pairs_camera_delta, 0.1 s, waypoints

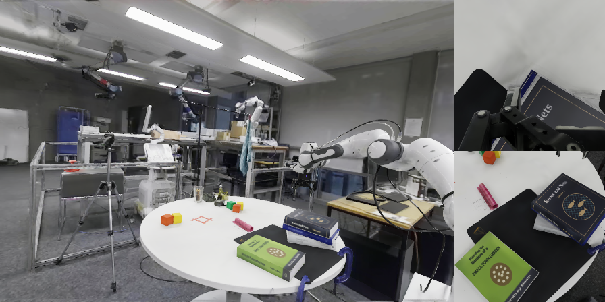R 472 281 1374, -5 97 23, 99 8 -12, 87. Camera 549, 8 -99 -7

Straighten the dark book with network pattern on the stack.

position x=-2 y=-2 z=+6 rotation rx=+0.5 ry=-0.7 rz=+0.4 grip=+1
